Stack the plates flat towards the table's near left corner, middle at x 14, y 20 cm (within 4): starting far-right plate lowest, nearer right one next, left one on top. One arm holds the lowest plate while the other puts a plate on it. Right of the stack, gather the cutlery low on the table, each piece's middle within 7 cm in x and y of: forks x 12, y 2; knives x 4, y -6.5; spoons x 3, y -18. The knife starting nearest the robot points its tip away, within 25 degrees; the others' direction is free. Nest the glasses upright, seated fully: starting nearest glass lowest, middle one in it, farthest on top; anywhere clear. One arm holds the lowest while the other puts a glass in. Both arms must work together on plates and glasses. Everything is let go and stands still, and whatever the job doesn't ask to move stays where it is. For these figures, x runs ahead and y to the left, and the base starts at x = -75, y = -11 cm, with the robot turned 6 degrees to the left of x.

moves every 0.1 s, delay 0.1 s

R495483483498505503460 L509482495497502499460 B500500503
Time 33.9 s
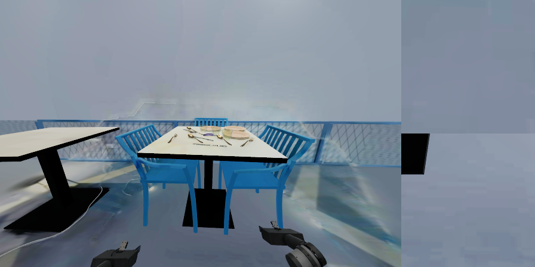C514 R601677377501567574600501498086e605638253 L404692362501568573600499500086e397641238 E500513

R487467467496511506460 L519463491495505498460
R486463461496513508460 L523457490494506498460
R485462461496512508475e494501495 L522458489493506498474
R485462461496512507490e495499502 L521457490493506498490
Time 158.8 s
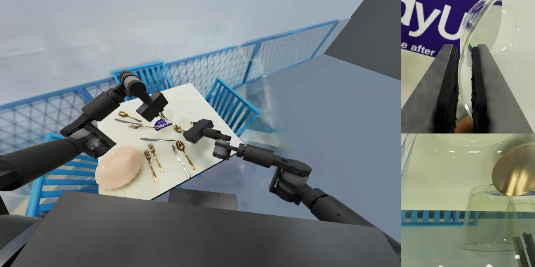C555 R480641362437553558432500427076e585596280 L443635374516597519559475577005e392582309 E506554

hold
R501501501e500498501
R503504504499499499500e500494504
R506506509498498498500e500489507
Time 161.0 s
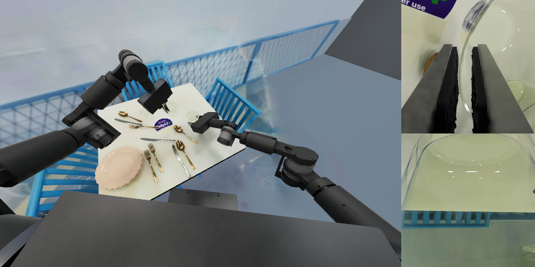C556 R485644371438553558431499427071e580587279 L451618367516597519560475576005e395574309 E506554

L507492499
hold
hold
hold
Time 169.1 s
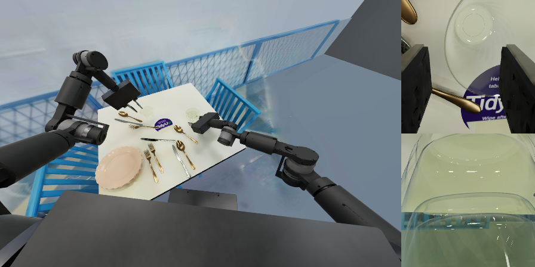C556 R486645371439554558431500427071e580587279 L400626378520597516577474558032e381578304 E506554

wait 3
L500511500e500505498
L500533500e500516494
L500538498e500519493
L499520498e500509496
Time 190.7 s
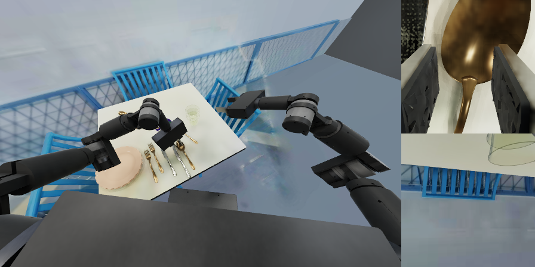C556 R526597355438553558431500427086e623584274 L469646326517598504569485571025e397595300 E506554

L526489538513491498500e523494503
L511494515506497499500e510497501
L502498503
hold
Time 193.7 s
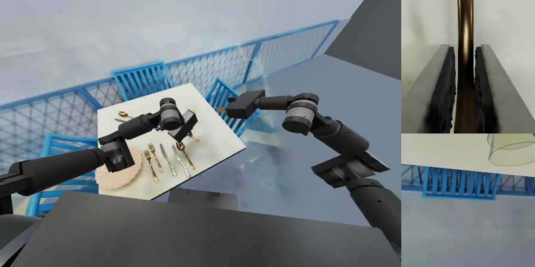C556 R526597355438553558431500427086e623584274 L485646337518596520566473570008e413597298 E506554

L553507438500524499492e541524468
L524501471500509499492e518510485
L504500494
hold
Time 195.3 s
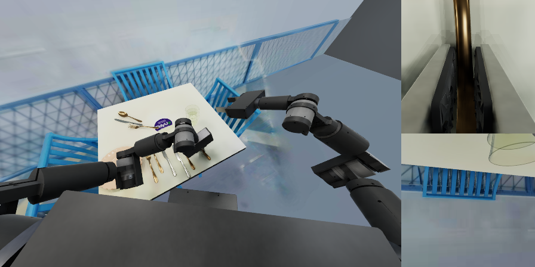C555 R531595362438553558432500427086e629582282 L506649324523596515581472552012e430603294 E506554

L500500500500500500508
hold
hold
hold
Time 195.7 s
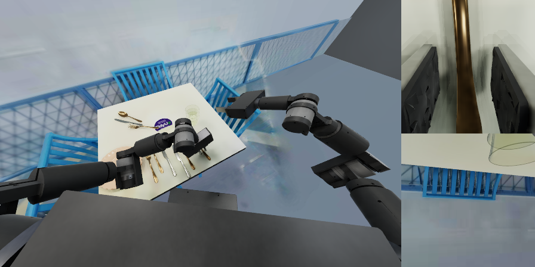C555 R531595362438553558432500427086e629582282 L506649324523596515581472551024e430603294 E506554

L500484500
L500470500
L486462508
L471461515
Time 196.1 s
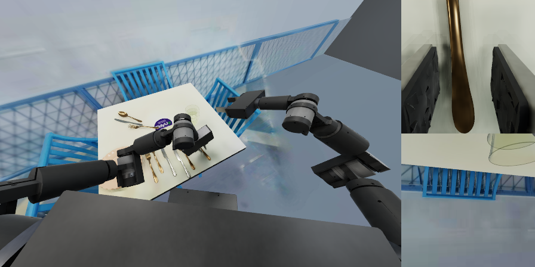C556 R526597355438553558431500427086e623584274 L501646317523596514582473550024e426604290 E506554

L465461518
L465461518
L480477510
L495493503
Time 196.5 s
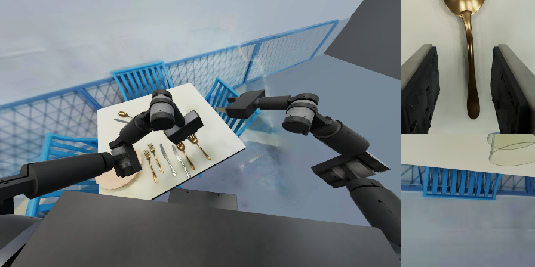C555 R531595362438553558432500427086e629582282 L492626331523596515581472551024e426595302 E506554

hold
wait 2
L495504505499499500500e496500501
L481513521498497502500e485499504
L460524541497493504500e472497507
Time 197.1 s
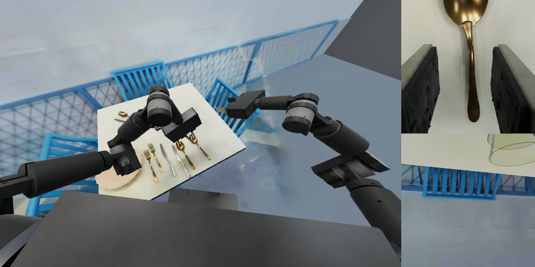C555 R531595362438553558432500427086e629582282 L490627333522596514581473552024e423594303 E506554

L439532557496489505500e460495509
L417534569496486504500e451491509
L397530573497483503500e445487507
L379524571498481501500e442483503
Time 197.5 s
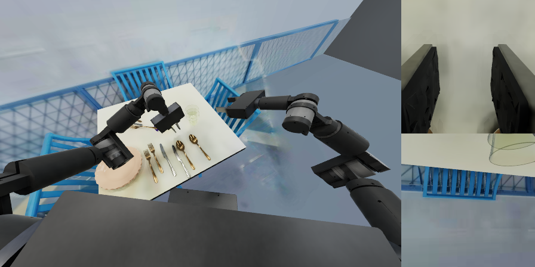C555 R531595362438553558432500427086e629582282 L461640358514598512573482566024e406592306 E506554

L368515564501480499500e442480499
L365506553504479498500e444479495
L371499539505480498500e451478492
L387493526506483498500e460480491
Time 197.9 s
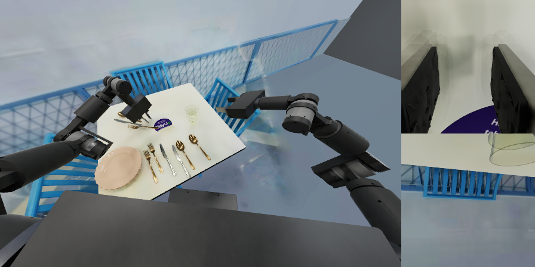C555 R531595362438553558432500427086e629582282 L406646383511598517551479584024e384585305 E506554

L414491514505487498500e470484491
L449494507503492499500e483490495
L481497502502497500500e494497498
L497499501
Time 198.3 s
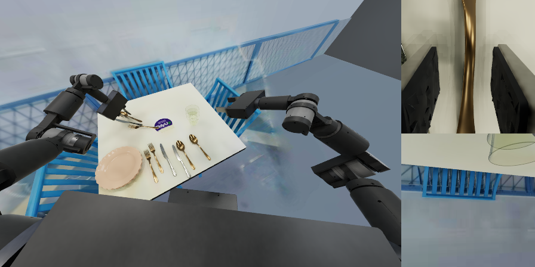C556 R526597355438553558431500427086e623584275 L371646383510596525537473589024e367581297 E506554

L499500500
hold
hold
hold
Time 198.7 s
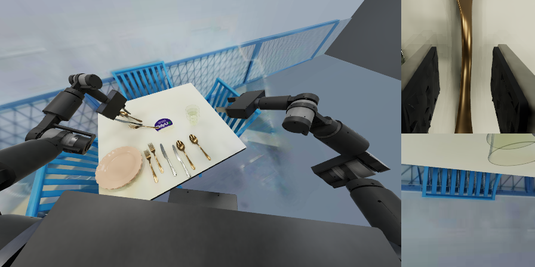C556 R526597355438553558431500427086e623584274 L371645383510596526537472589024e367581297 E506554

L501506502e503498502
L501517506e508498505
L501519506500501500500e509498506
L501510503e505498504
hold
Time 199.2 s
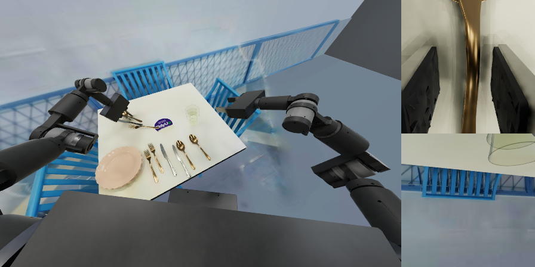C556 R526597355438553558431500427086e623584274 L371652385511596525537472589024e369581298 E506554

hold
hold
hold
L500499500500500500475
L500499500500500500475
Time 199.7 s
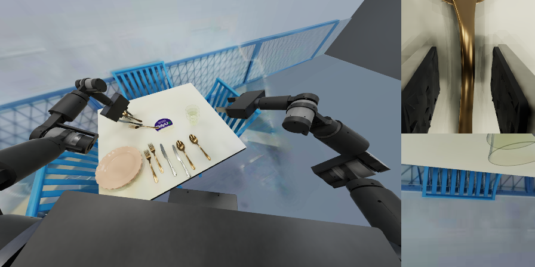C556 R526597355438553558431500427086e623584274 L371652385511596526537472588015e369581298 E506554

L500500500500500500494
L500500500500500500494
L500499500500500500494
L500484500
L500470500
L500479501
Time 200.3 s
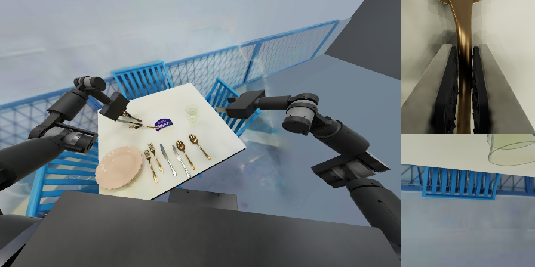C556 R526597355438553558431500427086e623584274 L371648385510596525538473588006e369580298 E506554

L500494500
hold
hold
hold
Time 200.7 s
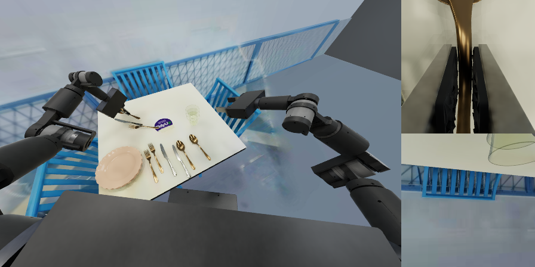C556 R526597355438553558431500427086e623584275 L371644386510596526538472588006e369579299 E506554

L506500500499501500494e503499502
L524502498498503501494e508502503
L548504495497506502494e514508504
L570507489496510503494e522513506
L589508481496513504494e528516506
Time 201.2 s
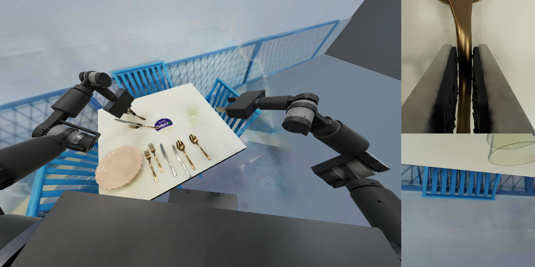C556 R526597355438553558431500427086e623584274 L386645384510597522544476587006e373581300 E506554

L602506470497514504494e533519505
L611503458497516503494e538520503
L614500445498517502494e542519502
L612495435500516501494e543519499
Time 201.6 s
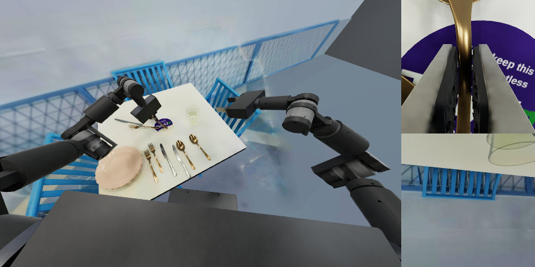C556 R526597355438553558431500427086e623584274 L430647369510598515562482576006e387588302 E506554

L604490427501516499494e543518496
L593484422502515497494e542515494
L578480423502513496494e539513492
L562478430502512495494e535510491
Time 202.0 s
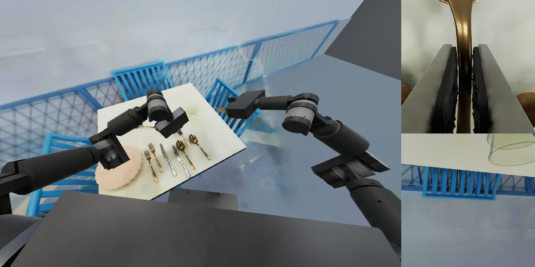C556 R526597355438553558431500427086e623584274 L471642338515598514576480561006e405595300 E506554

L547479440502510494494e528508492
L531484455501507495494e520505493
L517490474500504497494e512502496
L506496490e505500498
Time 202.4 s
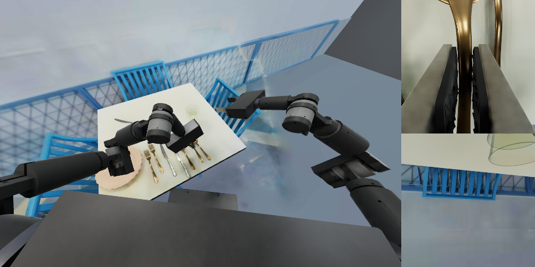C556 R526597355438553558431500427086e623584274 L488634315523596514582473551006e415598297 E506554

L501499498
hold
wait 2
L501517501e495508495
L501551501e485522486
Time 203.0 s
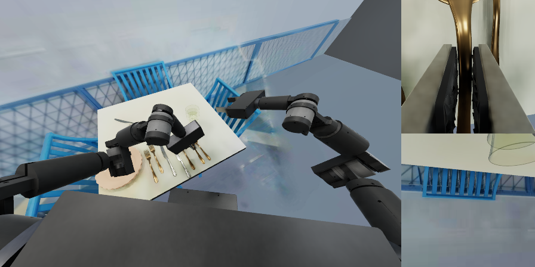C556 R526597355438553558431500427086e623584274 L489635314524596514582472550006e416599296 E506554

L499559499e482525483
L498531498e491513490
L500506499
hold
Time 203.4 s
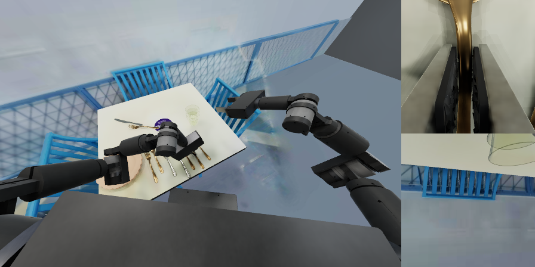C556 R526597355438553558431500427086e623584274 L489652313523596513582473550006e411606292 E506554

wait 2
L500500500500500500519
L500500500500500500519
L500500500500500500509
hold
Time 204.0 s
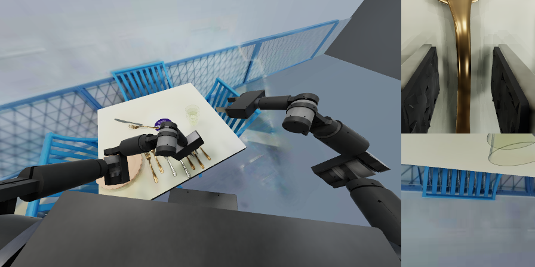C556 R526597355438553558431500427086e623584274 L489652313523596513582473550024e411606292 E506554

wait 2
L500484500
L500470500
L491469505e510498499
L482474509e504502497
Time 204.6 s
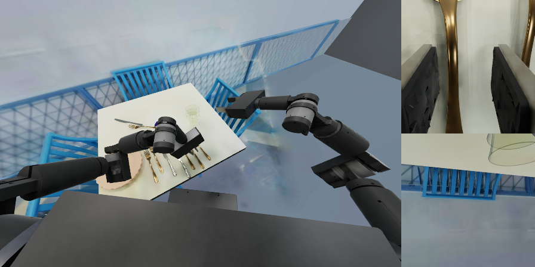C556 R526597355438553558431500427086e623584274 L489644314524596514582472550024e413604293 E506554

L479477510
L480476511
L488486507
L497496502
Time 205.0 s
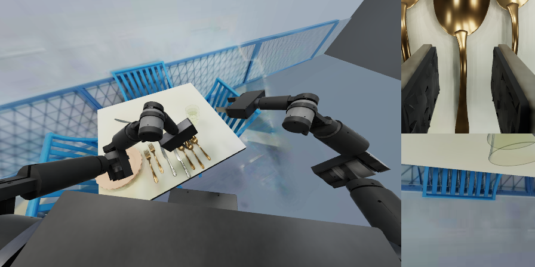C556 R526597355438553558431500427086e623584274 L481635318524596514582472551024e412603294 E506554

Le503502498
hold
hold
hold
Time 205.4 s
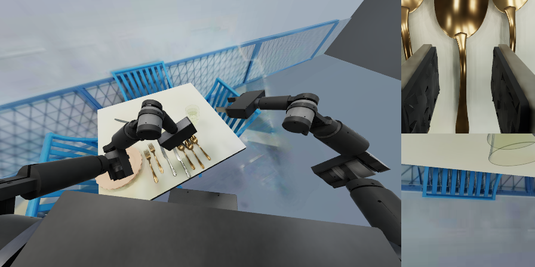C556 R526597355438553558431500427086e623584274 L481634318524596514582472550024e412603294 E506554

L493505505499497501500e495501500
L473517519495490501500e478501501
L447529535490480501500e457500501
L422534548487471500500e441497499
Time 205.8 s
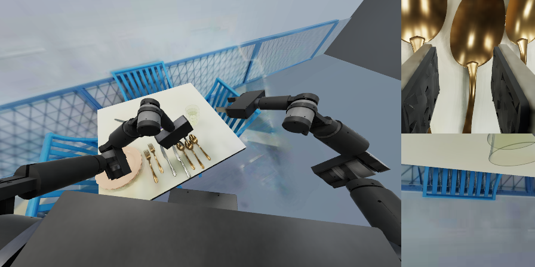C555 R531595362438553558432500427086e629582282 L478636331521597512576476561024e410600300 E506554

L403530556488465498500e431491496
L391520559491461495500e428485491
L387506556495461493500e432481486
L394493549499465493500e442478484
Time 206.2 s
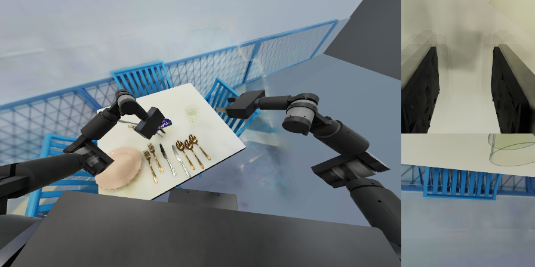C555 R531595362438553558432500427086e629582282 L436647353522597507533485593024e384596297 E506554

L414486537502472494500e456480485
L447488522502483496500e474487489
L479495508501493498500e490495495
L496499501
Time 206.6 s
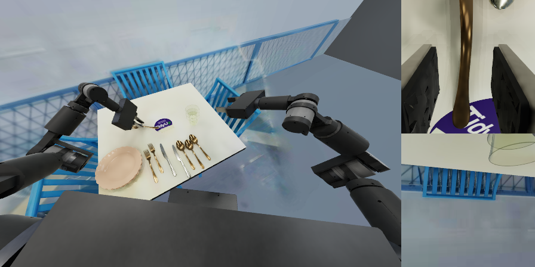C555 R531595362438553558432500427086e629582282 L406642367525595517499482598024e367590293 E506554

hold
hold
hold
L500506501500502500500e501501500
L501518502500505500500e503503500
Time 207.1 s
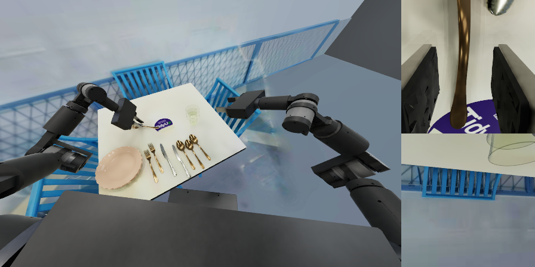C556 R526597355438553558431500427086e623584274 L401645362526595518499482598024e361592287 E506554

L501520502500505500500e504504500
L500510501e502502500
hold
hold
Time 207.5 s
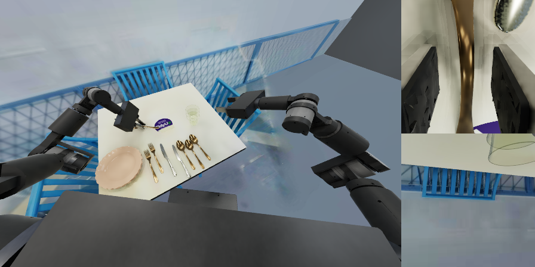C556 R526597355438553558431500427086e623584275 L401651362527595516504482598024e362593287 E506554

hold
hold
L500500500500500500475
L500500500500500500475
L500500500500500500494
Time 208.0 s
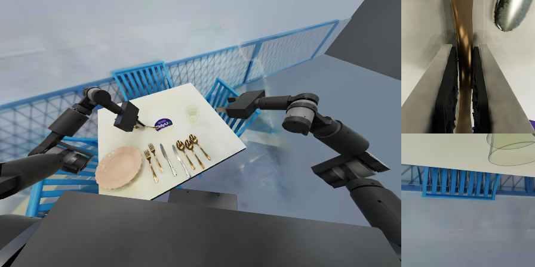C556 R526597355438553558431500427086e623584275 L402651362527595516504482598006e362593287 E506554

L500500500500500500494
L500500500500500500494
L500485500
L500470500
L500478501
L500493500
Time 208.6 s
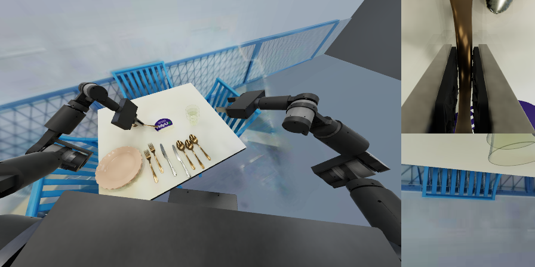C556 R526597355438553558431500427086e623584274 L402644362527595516505482598006e362591288 E506554

hold
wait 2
L510501494500506501494e500499501
L535503477501522503494e501499501
L562506452502540503494e501500502
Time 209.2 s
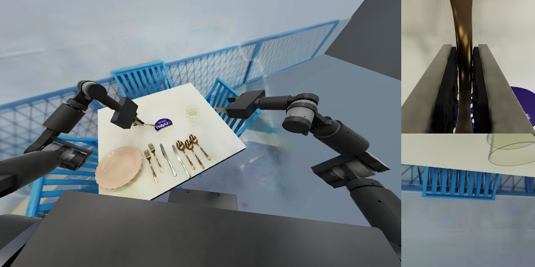C556 R526597355438553558431500427086e623584274 L405643360527595515513482597006e362590289 E506554

L574510425501550502494e501501501
L569512407498552500494e501502501
L551510409496545498494e502502501
L529505436497529498494e501501500
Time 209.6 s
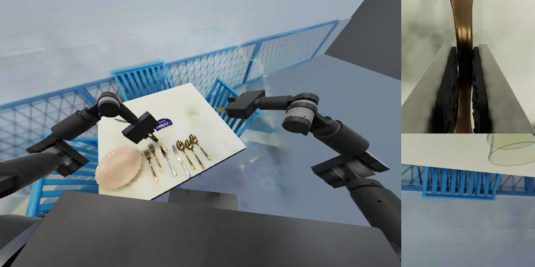C556 R526597355438553558431500427086e623584274 L434647328529596494574482565006e362590290 E506554

L510501474499511499494e500500500
L501500496
hold
hold
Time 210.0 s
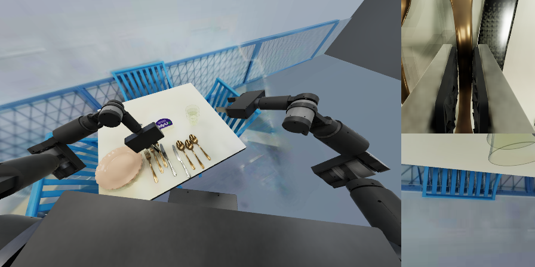C556 R526597355438553558431500427086e623584274 L439649315528595486584483552006e362591290 E506554

hold
L500502500e501500500
L500506500e501502499
L500507500e501503499
L500504500e501501500
hold
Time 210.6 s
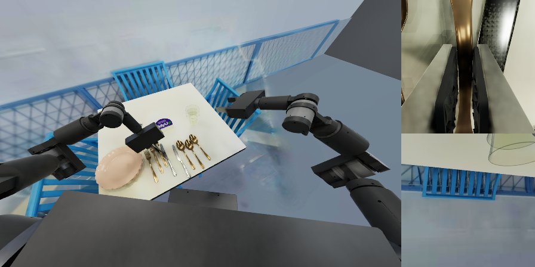C556 R526597355438553558431500427086e623584274 L439650316529595487583482552006e362591289 E506554

hold
hold
hold
L500499500500500500519
L500499500500500500519
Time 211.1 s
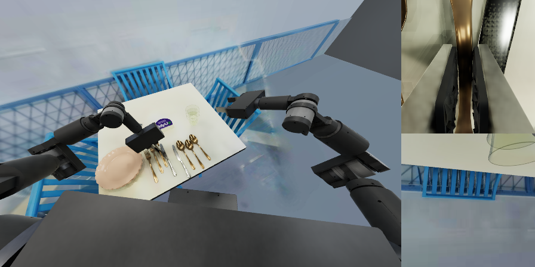C556 R526597355438553558431500427086e623584274 L439650316529595487583482552011e362592289 E506554

L500500500500500500509
hold
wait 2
L500485500
L500470500
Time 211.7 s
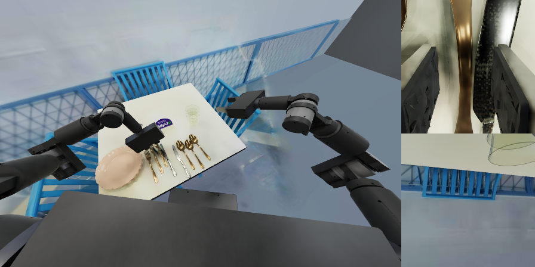C556 R526597355438553558431500427086e623584274 L439650316528595487584482552024e362591289 E506554

L500479500
L500494500
hold
hold
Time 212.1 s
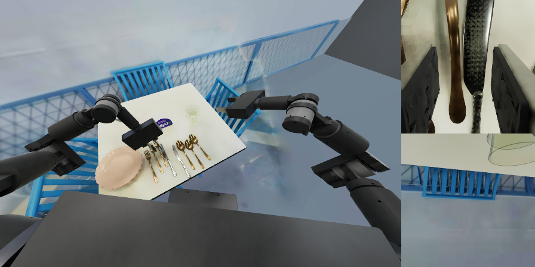C556 R526597355438553558431500427086e623584274 L439643317529595488584481552024e362588291 E506554

hold
L499500504500499501500e501499501
L495501515501496501500e501498502
L489502528502493501500e500496502
L482501541503490502500e501494503
L474501551503487503500e502493504
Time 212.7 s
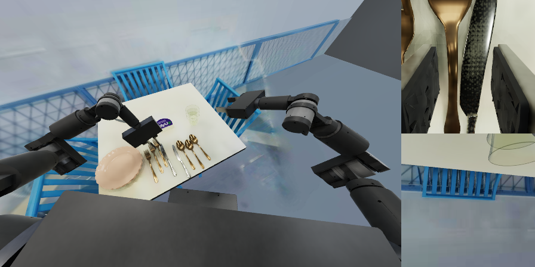C556 R526597355438553558431500427086e623584274 L436644322528595489581483556024e363588292 E506554

L467501556503485503500e502492505
L460500558503484502500e501491505
L454499558503483502500e501490505
L449499553503482502500e501490505
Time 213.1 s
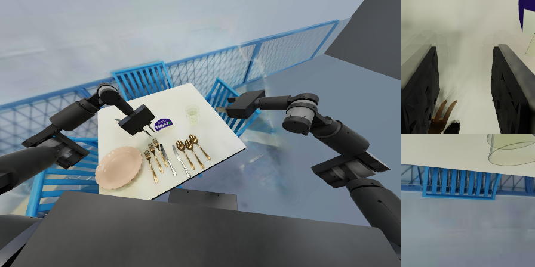C556 R526597355438553558431500427086e623584274 L420645348524597500566483573024e363584294 E506554

L445499546502481502500e501490504
L444500538500482501500e502490505
L446501530499484500500e502490505
L451502521499485500500e502491504
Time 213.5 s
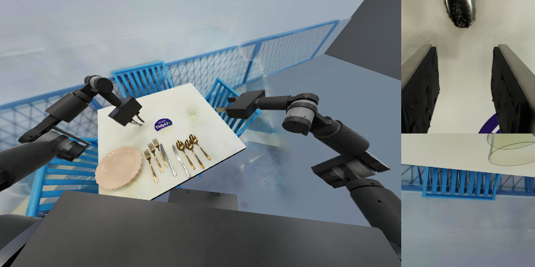C556 R526597355438553558431500427086e623584274 L400645365521597507547483587024e364581296 E506554

L457503513499486500500e501492503
L463504507498488499500e501493503
L471504504498491499500e502493503
L480503502498494499500e501495502
